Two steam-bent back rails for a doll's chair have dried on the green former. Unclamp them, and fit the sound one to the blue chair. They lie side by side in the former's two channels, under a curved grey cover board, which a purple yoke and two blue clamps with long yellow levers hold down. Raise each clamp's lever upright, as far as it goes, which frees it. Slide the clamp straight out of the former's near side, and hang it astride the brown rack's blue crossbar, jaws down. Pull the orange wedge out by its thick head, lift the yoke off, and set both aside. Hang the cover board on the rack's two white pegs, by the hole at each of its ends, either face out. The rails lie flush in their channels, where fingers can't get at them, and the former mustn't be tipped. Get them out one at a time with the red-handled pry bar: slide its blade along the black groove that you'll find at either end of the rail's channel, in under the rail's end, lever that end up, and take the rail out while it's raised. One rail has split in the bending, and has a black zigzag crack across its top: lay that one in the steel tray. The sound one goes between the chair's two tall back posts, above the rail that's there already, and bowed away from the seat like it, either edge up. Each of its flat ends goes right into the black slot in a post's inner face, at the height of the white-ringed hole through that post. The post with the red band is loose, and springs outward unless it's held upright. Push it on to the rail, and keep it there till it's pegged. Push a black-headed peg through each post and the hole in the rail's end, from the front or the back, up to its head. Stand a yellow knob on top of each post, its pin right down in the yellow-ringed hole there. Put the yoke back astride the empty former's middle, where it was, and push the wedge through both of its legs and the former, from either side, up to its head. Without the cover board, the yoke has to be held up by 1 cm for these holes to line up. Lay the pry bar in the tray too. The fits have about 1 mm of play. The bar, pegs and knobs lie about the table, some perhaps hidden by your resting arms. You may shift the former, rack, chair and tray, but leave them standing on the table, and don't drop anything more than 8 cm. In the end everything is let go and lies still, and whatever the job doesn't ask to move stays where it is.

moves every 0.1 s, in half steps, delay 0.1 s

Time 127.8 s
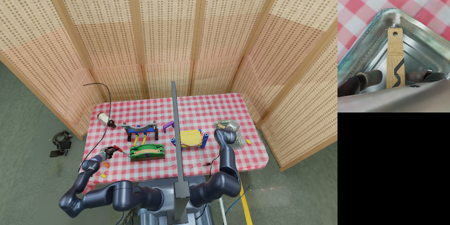C556 R605818419470591527572503569035e568715353 L400797373578530555442568545019e384718276

hold
hold
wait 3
R494474497 L504502504498498500490
R490450495500496500500 L509504507496496498490
R470448495502488500500 L513502509
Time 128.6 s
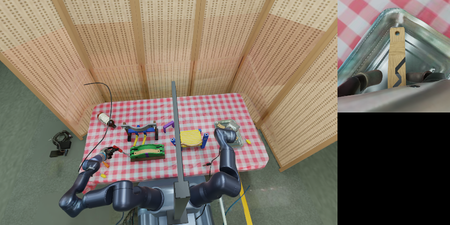C556 R604815418470591527572504569035e568712353 L399798373577530556442569543019e384718276

R449464487502484500500 L513500509500498498490
R434478479500480500500 L509500509
R435470485500480500500 L509500507
R437466488500482500500 L507498507
R437464490502482502500 L509498507
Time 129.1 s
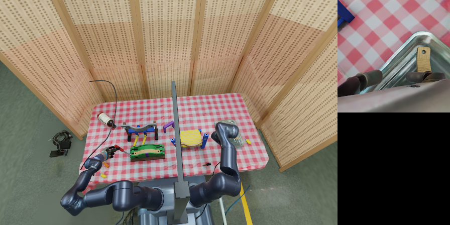C556 R590807413465591522562505579036e567700354 L401798374576530557442570541019e384720277

R460476494502488502500 L507498507
R462472496502490500500 L508498503500498498490
R450466493500488502500 L506498499500494500490
R434460493500484504500 L506500497502494500490
R462472498502488500500
